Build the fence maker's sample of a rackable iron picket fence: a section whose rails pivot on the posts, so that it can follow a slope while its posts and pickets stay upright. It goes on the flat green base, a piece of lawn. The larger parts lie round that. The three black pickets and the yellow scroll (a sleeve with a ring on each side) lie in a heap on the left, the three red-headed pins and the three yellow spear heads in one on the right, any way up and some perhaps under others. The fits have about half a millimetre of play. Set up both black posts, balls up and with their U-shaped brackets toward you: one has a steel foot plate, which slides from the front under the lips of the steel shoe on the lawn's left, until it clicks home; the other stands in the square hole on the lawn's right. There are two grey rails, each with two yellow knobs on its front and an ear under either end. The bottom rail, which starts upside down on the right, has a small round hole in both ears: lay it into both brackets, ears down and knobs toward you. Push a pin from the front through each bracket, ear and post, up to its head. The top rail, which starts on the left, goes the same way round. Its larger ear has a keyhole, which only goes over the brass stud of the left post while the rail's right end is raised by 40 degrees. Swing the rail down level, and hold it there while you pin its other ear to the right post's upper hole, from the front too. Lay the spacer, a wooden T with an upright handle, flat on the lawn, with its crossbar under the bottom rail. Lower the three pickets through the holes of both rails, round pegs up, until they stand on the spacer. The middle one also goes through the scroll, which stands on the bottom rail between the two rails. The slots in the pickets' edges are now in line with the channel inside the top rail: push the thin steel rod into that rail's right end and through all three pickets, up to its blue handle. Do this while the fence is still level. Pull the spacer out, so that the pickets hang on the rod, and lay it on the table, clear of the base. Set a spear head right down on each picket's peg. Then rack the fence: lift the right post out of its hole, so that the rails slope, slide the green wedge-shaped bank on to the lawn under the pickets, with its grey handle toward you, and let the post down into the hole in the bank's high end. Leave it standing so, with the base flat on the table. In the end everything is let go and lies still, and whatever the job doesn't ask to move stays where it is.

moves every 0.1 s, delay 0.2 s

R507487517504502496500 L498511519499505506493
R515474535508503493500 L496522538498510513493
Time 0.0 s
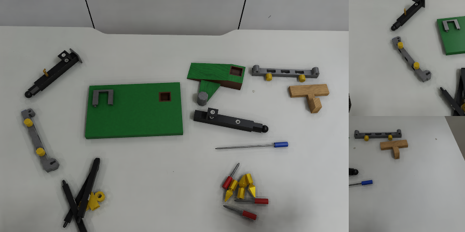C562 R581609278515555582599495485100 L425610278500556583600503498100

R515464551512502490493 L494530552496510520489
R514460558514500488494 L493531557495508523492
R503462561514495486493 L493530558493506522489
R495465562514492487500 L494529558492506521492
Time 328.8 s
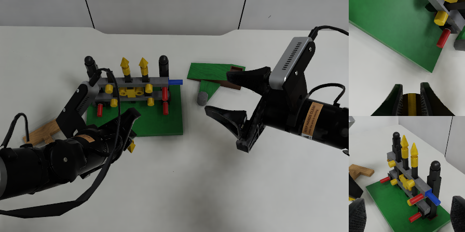C562 R519615324418531549551502586069 L478646318534577553560438551013

L488482510483474477490
L490479514483474477490
L492477518483475478490
L492477520483475479490
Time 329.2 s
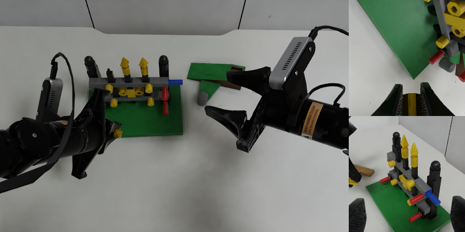C562 R519615324418531549551502586069 L472641321539578549524440577013

L493476525483476479490
L494476528482476479490
L496478532480477479490
L498479533478478479490
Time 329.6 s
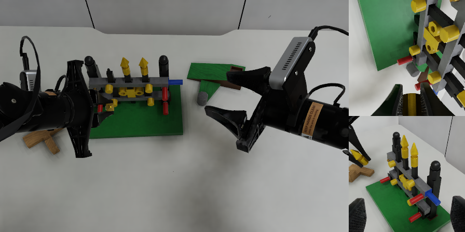C562 R519615324418531549551502586069 L469634329544577546486455588013

L498480535477478480490
L498480536476478480490
L499497524482485486490
L500513513488492492490
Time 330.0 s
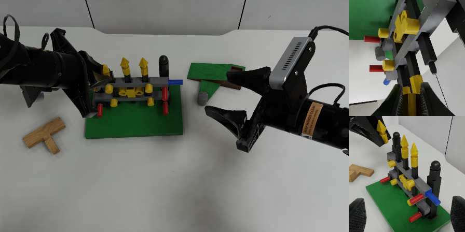C562 R519615324418531549551502586069 L467626342550576541455482588013

L501516503494498497490
L502508500497499498490
L502501500
L502499499
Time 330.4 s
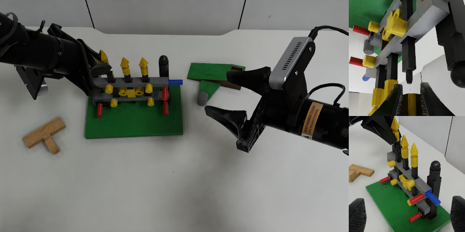C562 R519615324418531549551502586069 L466629348552577537445498583013

L503499499
L503499499
hold
hold
hold
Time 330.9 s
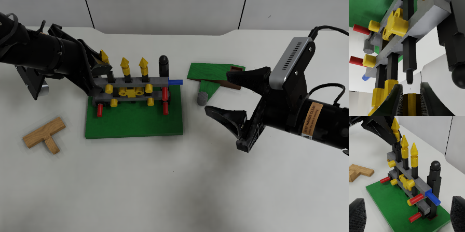C562 R519615324418531549551502586069 L467629348553577537444499583013

hold
L501501499
L501502499
L501505499
L501508499
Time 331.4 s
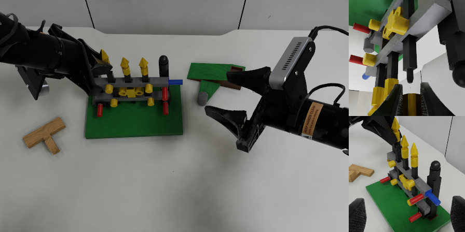C562 R519615324418531549551502586069 L467629348553577537444499583013

L501508499
L500507500
L500505500
L500504500
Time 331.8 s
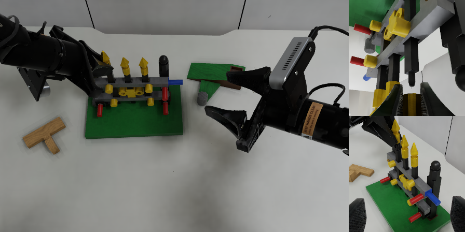C562 R519615324418531549551502586069 L467630348553576537445499583013

L500503500
L500503500
L500503500
L500502499
hold
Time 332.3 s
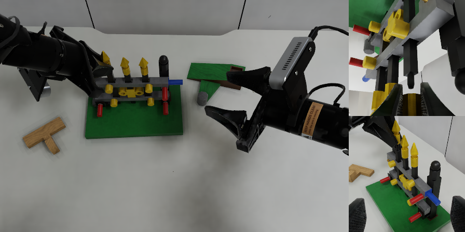C562 R519615324418531549551502586069 L467630348553576537444499583013

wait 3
L500502500
L500504500501500500490
L500506501
L500506501
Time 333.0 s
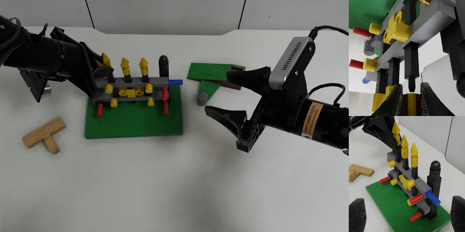C562 R519615324418531549551502586069 L467631348553577537444499583013

L500506501
L500506501
L500507501
L500507500
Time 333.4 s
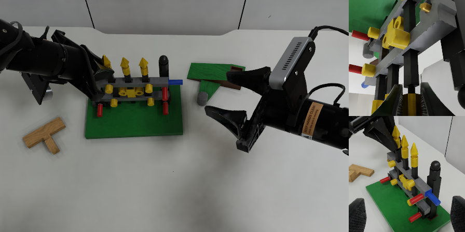C562 R519615324418531549551502586069 L467633348553576537444498583013

L500504500
L500502500
hold
hold
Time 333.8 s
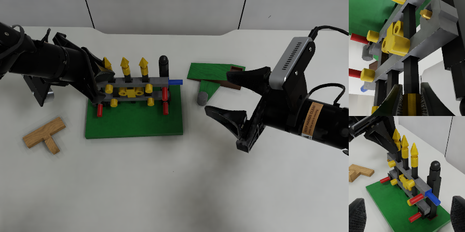C562 R519615324418531549551502586069 L467634348553576538444498583013

hold
hold
hold
hold
hold
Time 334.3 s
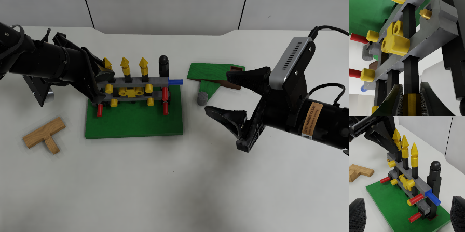C562 R519615324418531549551502586069 L467634348553576538444498583013

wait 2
R502521510496509498493 L500501500500500500514
R505542520491518496493
R508559527488524491489 L500500500500500500508
R511568529486526488493 L500496501
R513569529485525485489 L493484496
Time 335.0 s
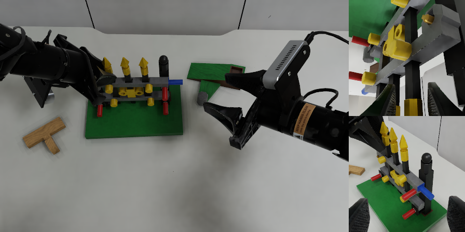C562 R519622328424534555560504580062 L467636347553577537444498583025

R513569528484523483492 L485473491
R509564529485520484491 L480468486506505502500
R505559530486518485494 L478469482510511504500
R500543524491511491500 L481477481515519507506
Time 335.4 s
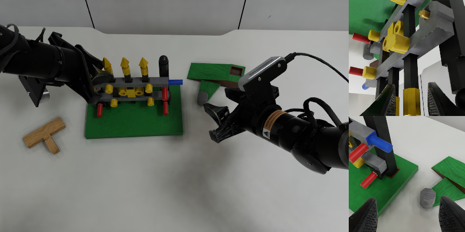C562 R522645338448555565580505560049 L465632346553576538444497583025

R496528518495505495500 L485483482518524509506
R495514509 L487485482523528510509
R496505503 L487485482526530511506
R498502499 L487484482529530511509
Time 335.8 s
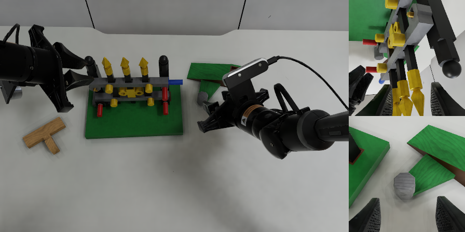C562 R523659346462566565587502549045 L458625341554574539462480590031

R499501498 L487484483531530512507
R499501498 L487484483532528513508
R499501498 L487483483533527513506
R499501498 L488483482534526514509
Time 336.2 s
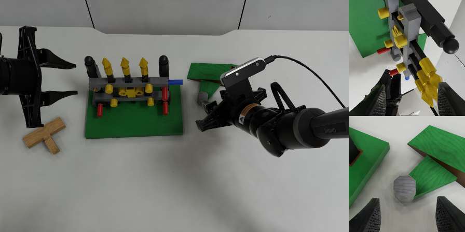C562 R522659347462566565587502549045 L453622335558569542497450587042

L488483483535525515506
L488483483536523517508
L488483483537521518506
L488483483537519520509
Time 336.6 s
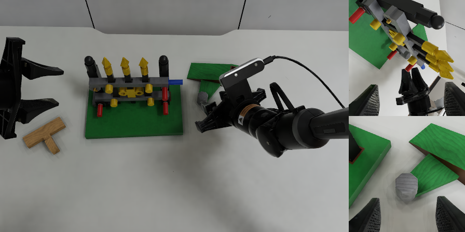C562 R522660346462567564587502549045 L448618328560562551532423555054

L488483484538517521506
L488483484538515523508
L488484484538514524506
L491486488530510520505
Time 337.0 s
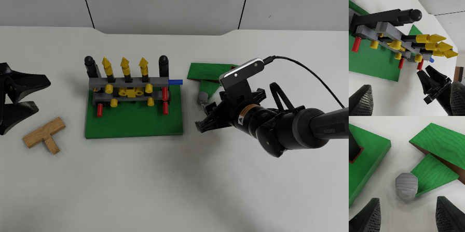C562 R522660346462567564587502549045 L444616323558554561555419520064

L495487491523507516500
L499490495514504508500
L501492497508503503500
L502493499504502501500
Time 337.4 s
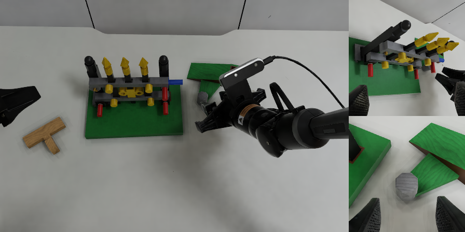C562 R522660346462567564587502549045 L440613319553547570572432491069

L502493499503502500500
L502493499
L502493499
L502494500
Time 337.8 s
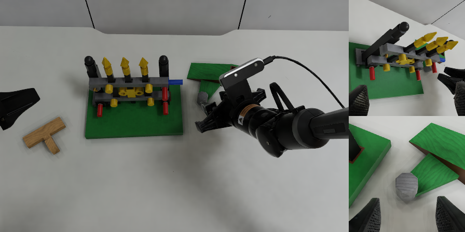C562 R522660346462567564587502549045 L440613318553545571573433487069

L501496501
L500497501
L500497501
L500498501
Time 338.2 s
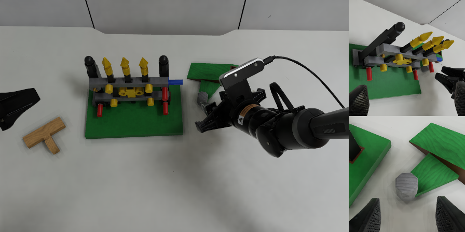C562 R522660346462567564587502549045 L441612318554544571573433486069

L500498501
hold
hold
hold
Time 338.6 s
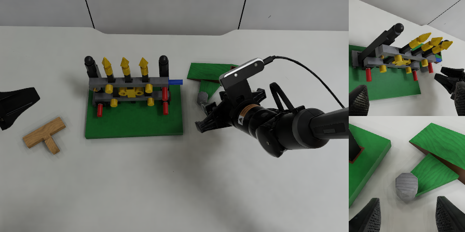C562 R522660346462567564587502549045 L441612318555544571573433485069

hold
R495507507
R492512513
R492514514
R493514512
R493512511
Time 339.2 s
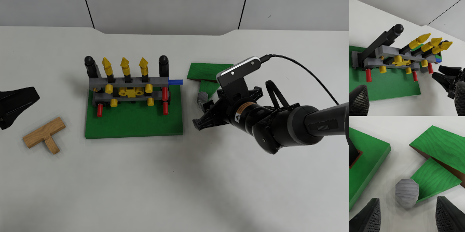C562 R520662349462567564587502549045 L441611318555544572573434485069

R493511510
R495509508
R496508507
R496507506
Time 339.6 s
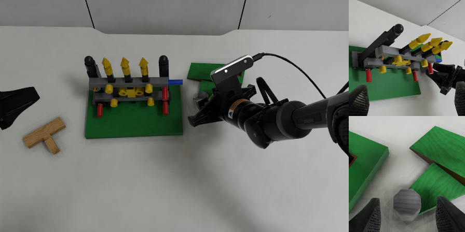C562 R518665352462567564587502549045 L441611318555544572573434485069

R496507507
R496508506
R497507505
R498505503
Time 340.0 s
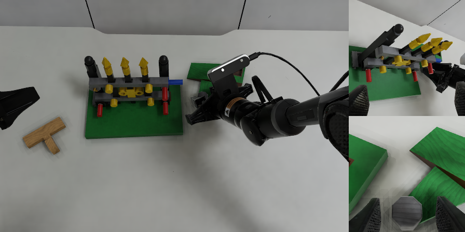C562 R517667354462567564587502549045 L441611318554544572573434485069

R499503502
R499503501
R499503500
R499503500
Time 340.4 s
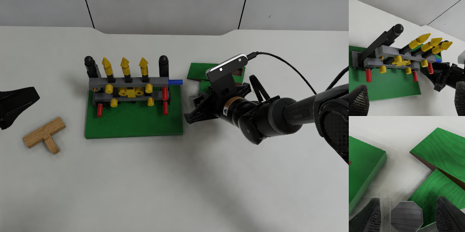C562 R517668355462567564587502549045 L441611318554544572573434485069

hold
hold
hold
R500498501
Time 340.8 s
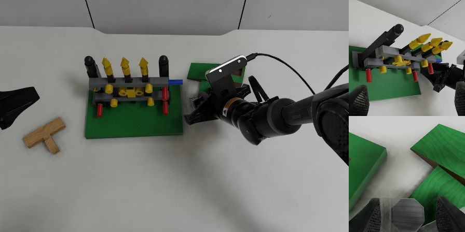C562 R517669355463567564587502549045 L441611318554544572573434485069

hold
hold
hold
R500500500501500500467
R500500501501500500467
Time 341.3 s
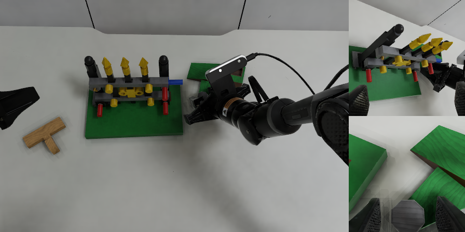C562 R517669355462567564587502549045 L441611318554544572573434485069

R500500500501500500481
R500501500500500500489
R500501500500500500489
R500501499500500500489
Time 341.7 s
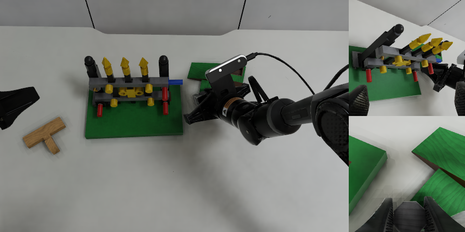C562 R516669355462566565587501549024 L441611318554544572573434485069

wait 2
R500492500
R501484500
R501475490499501500490
R500466481499501502490
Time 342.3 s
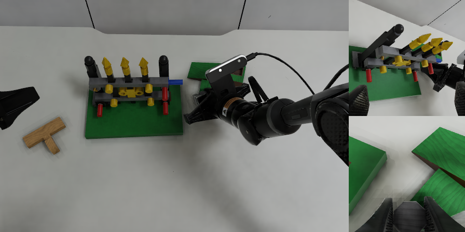C562 R516668355462566565587501549024 L441611318554544572573434485069

R498470461499501503490
R498479446498501504490
R496487437498499503490
R494487437499498503490
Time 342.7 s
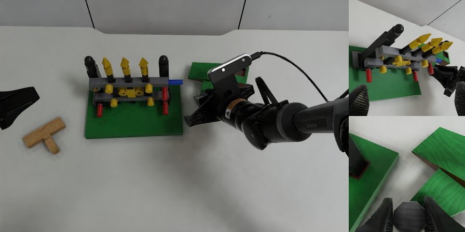C562 R516660344462568563587504548024 L441611318554544572573434485069

R490488439501495503490
R487490440503494503490
R480497443503491502490
R475501445504489500490
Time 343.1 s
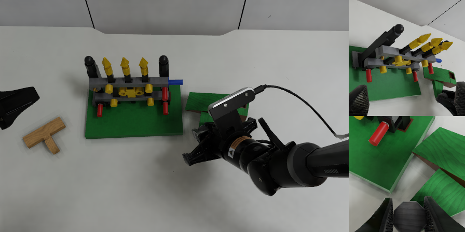C562 R514659322458568559585507552024 L441611318554544572573434485069

R468507450504488499490
R462512453505487498490
R469518465504490498490
R477520475504492498490
